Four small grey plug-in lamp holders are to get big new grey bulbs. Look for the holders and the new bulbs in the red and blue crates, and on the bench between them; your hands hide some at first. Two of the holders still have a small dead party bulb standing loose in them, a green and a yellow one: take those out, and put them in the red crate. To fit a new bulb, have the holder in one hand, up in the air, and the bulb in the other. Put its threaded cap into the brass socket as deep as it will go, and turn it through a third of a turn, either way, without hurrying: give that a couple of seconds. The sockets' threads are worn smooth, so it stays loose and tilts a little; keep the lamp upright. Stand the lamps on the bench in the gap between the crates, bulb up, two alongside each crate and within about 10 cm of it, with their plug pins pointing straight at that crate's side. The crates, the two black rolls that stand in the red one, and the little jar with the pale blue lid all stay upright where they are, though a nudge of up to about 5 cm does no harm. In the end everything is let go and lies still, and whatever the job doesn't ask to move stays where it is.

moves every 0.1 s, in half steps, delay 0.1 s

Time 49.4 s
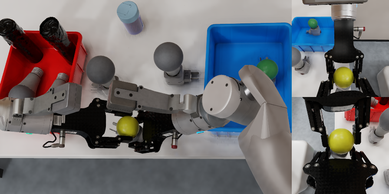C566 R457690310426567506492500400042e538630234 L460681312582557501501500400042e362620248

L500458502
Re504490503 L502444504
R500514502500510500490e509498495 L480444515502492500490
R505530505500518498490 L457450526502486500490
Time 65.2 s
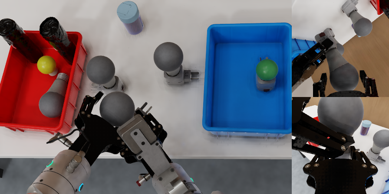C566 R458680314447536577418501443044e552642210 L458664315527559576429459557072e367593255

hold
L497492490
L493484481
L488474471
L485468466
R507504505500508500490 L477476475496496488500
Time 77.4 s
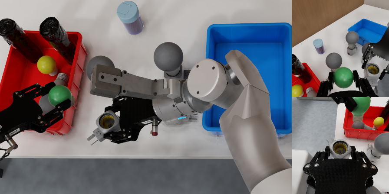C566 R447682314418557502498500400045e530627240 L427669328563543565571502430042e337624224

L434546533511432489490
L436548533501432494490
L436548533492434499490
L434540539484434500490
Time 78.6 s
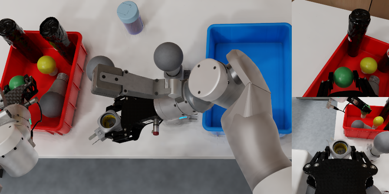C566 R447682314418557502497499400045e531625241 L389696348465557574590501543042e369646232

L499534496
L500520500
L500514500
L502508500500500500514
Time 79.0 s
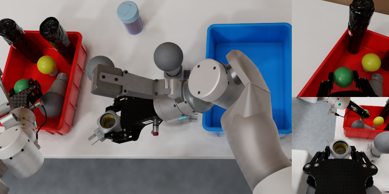C566 R447682314418557502497499400045e531625241 L389702348465558574590501543042e371648232

L502504500500500500512
L502502500502500498510
hold
hold
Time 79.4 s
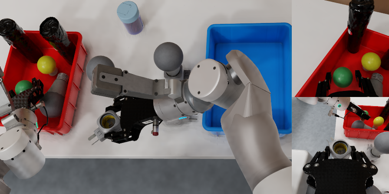C566 R447682314418557502497499400045e531625241 L390702348465558574590500543053e372648232

hold
hold
L503482492
L508466483
L515454474497510504500
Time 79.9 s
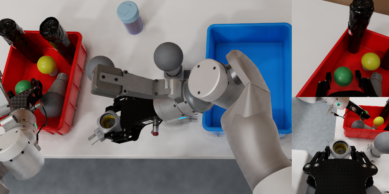C566 R447682314418557502497499400045e531625241 L390700347465557574590500543053e370648231

L516452470493518507500
L513464476488538516516
Re504490503 L510480485483556524516
Re504488503 L502488486480572533510
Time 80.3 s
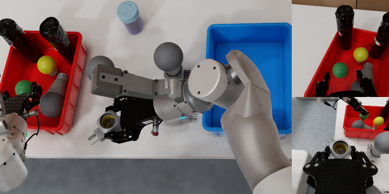C566 R447682314418557502497499400045e531625241 L394693342476561576597510523063e361644228

R502504500 L503484490481582537500
L495486491485584540500e426418504
L493486493489582542500e441414510
L495492491491582541500
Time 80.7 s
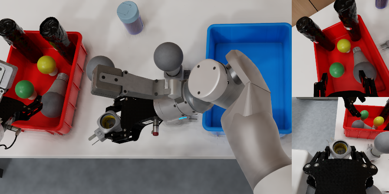C566 R447682314418557502498499400045e531624241 L397691339506568573586534462068e345630229

L495490495493586541500
L490488499499586540500
L492488499503586538500
L494492497505586536500
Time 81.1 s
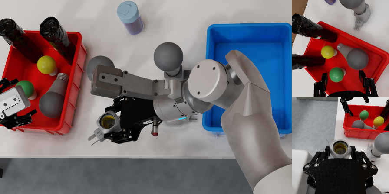C566 R447682314418557502498499400045e531624241 L398691336529575559531551420068e339615233

L496492499507588535500
L498492498511588535500
L502492500512590533500
L504496498512584527500
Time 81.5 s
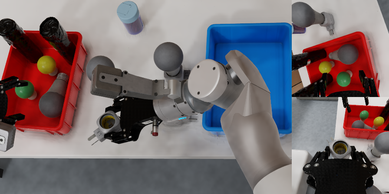C566 R447682314418557502498499400045e531624241 L398690334542582539462555426068e343608238

L504498501513576523500e545500538
Re504490501 L509510505510556517500e545510533
Re504490503 L517518508505536509500
R504502499 L514516502502518504500
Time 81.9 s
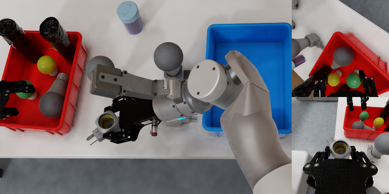C566 R446682313418557502498499400045e531623242 L399691334545586523424551459068e350608245

L504508501
hold
hold
hold
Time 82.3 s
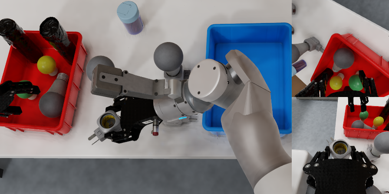C566 R447682314418557502497499400045e531623242 L400692334545586522422550463068e353608247

hold
hold
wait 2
L508524501
L515548504
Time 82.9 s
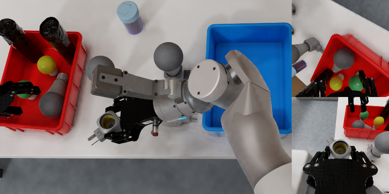C566 R447682313418557502497499400045e532623242 L400693334545586522422550463068e354609247

L521558505
L523554507
L521542507
L517534506
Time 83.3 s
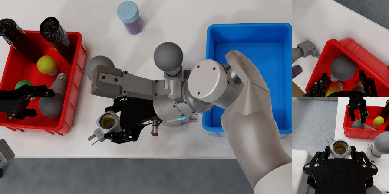C566 R447682313418557502497499400045e532623242 L404703336545586522422550463068e361614250

L511524505
L510518503
L506512503
L504510501
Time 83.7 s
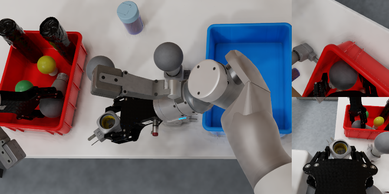C566 R447682313418557502497499400045e532623242 L407708337545586522422550463068e366617251

L502506502500500500460
L500502500500500500460
L500500500500500500460
L500500500500500500460
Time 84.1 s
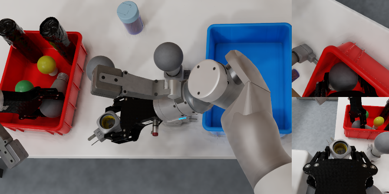C566 R447682313418557502497499400045e532623242 L407709337545586522422550463060e368617252

L498500500500500500460
L500480500
L504462499
L508428503
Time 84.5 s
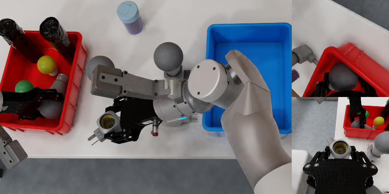C566 R447682313418557502497499400045e532623242 L407707336545587521421550463060e366616251

L510406501
L526398495492482487490
L541402487483466476490
L555412475472454467490
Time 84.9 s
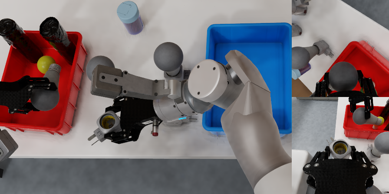C566 R447682313418557502497499400045e532623242 L411690335548585521429552453060e357610249

L567416469464446458490
L572420462454444456490
L571426458445444453490
L571426460439448453490
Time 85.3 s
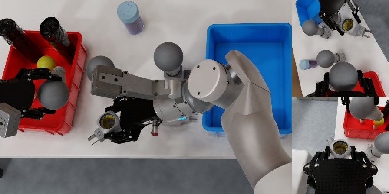C566 R447682313418557502498499400045e532623242 L426673329564574520472547416060e350609245

L569428459436452456490
L571426460432456460490
L570428461428460461490
L562438468437468468490e512530498
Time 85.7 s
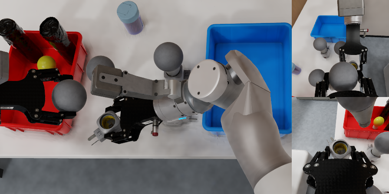C566 R447682313418557502498499400045e532623242 L440658320580559513515500401060e348611243

L553452471444476473490e514532500
L538492481463486481490
L521532489481494492490
L507530495490496497490
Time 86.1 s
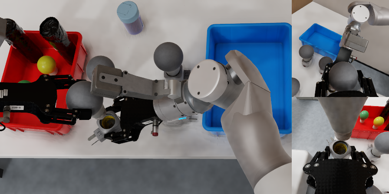C566 R447682313418557502498499400045e532623242 L449652316587548507527465410060e350616242

L502510498
hold
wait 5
L500506500502502500490
R500500500502500500490 L498514500
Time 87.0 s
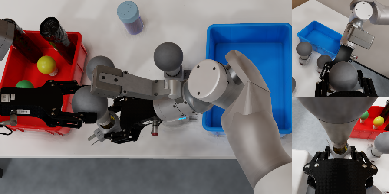C566 R447682313418557502498499400045e532623242 L450654315588548507528462412060e351618242

L500520500
L502522498
L502522498
L502524498
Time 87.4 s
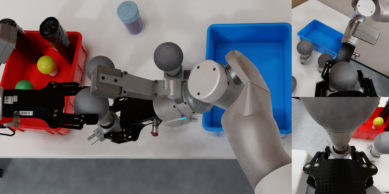C566 R447682314418557502497500400045e532622242 L450658316588547507527463411060e352619242

L502516498
L502514498
L502514500
L502516498
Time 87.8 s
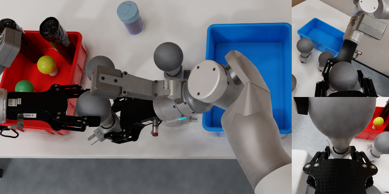C566 R447682314418557502498500400045e532622242 L450661316588547507527463411060e352620242

L502514498
L502514498
R500500500500506500490 L502510498500494500490
R500500500500512500490 L502504498500486500490
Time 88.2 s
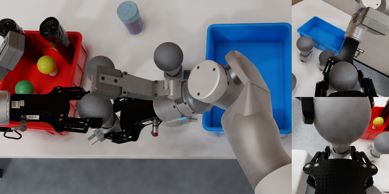C566 R447682314418557503497500400045e533623241 L450663316588547508528463412060e352621242

R500498498500520500490 L499502496500480500490
R500496498500524500490 L499500496500476500490
R499496496500524500490 L501502494500474500490
R499496496500524502490 L499502494500474500490
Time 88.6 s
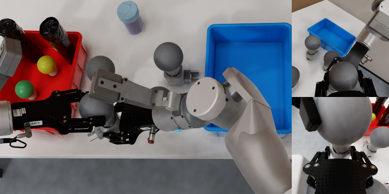C566 R447683314420558516481501402045e539624237 L450663317585548522542463417060e348624237

R497496494498524502490 L499502494500474500490
R499498496498524502490 L499502494500474500490
R499498496500524500490 L501500494500474500490
R499498496500524500490 L501500494500474500490
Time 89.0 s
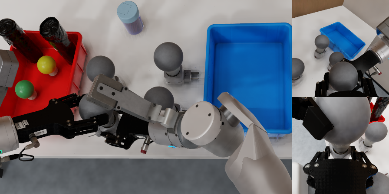C566 R447683314424558530463501407045e545626232 L450664317579548539558463428060e345628230

R498498496500524502490 L501500496500474500490
R500498498498524502490 L499502496500474500490
R500498498498524500490 L501502496500474500490e509534477
R500498500500524500490 L502500498500474500490e514536480
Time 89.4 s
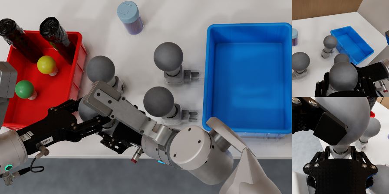C566 R447683314431558544447501415045e547630227 L449663317569548554572463441060e345633226

R500498498500524502490 L502502498500474498490
R500498498500524502490 L502502498500474498490
R500498498498524500490 L501502496500472500490
R500498498498526500490 L500500498500472500490
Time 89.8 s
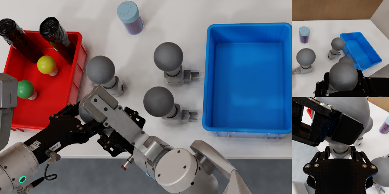C566 R447683314440557556432501426045e547634224 L449664317557548567582463457060e348639223

R500498500500526502490 L500500498500472500490
R498498500500524502490 L500502500500472500490
R498498500500524500490 L502502500500474500490
R500498500500526500490 L500502500500474500490
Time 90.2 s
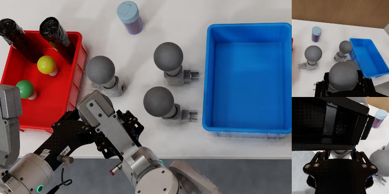C566 R448682315451557566420501440045e544640222 L449663317542548577589463474060e354645223

R498498500500522502490 L500502498500476500490
R498500500498516502490 L500502498500480500490
R498498500500508500490 L502500500500490500490
hold
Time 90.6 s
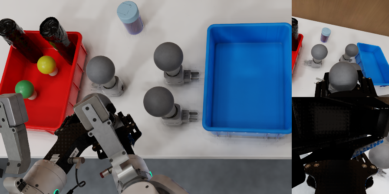C566 R448683315461557572412501452045e540644221 L449664317530548582592463488060e360649223

hold
hold
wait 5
L500502500500500500514
L500502500500500500513
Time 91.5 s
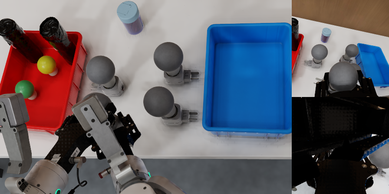C566 R448683315461557572412501452045e540644221 L449663317529548583592463489060e361649223

L500502500500500500512
hold
hold
hold
